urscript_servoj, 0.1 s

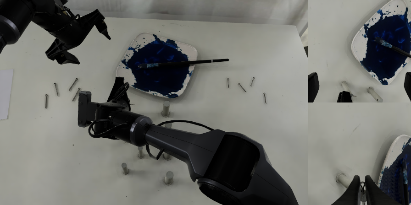R joints 52 130 -99 -42 51 -3, 359 92 68, 61 2 -79, 79 -6 61, 5. L joints -8 114 -102 -22 66 -36, 455 165 201, 28 -33 -90, 45 -79 43, 99. Camera 4 0 716, 49 -1 -87, 2 -100 2
servoj([0.9117, 2.2665, -1.7336, -0.7382, 0.8871, -0.0538]) # right
rq_move(242) # right
servoj([-0.1482, 1.9882, -1.7847, -0.3761, 1.1442, -0.6211]) # left
rq_move(1) # left

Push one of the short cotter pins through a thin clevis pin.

servoj([0.9092, 2.2609, -1.7221, -0.7412, 0.8826, -0.0518]) # right
rq_move(252) # right
rq_move(0) # left
